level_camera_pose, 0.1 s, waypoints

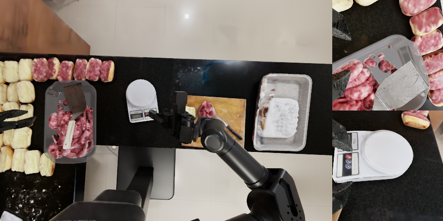R -46 713 38, -47 82 32, 88 47 9, 57. L -647 687 15, 33 89 30, 88 -18 -44, 56. Camera 803, 0 100 5, 100 0 0
R488678260453582532588547509057 L338672254533589530588482456056

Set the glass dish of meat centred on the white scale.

R488678260453582532588546509056 L334674237535589527593468483056
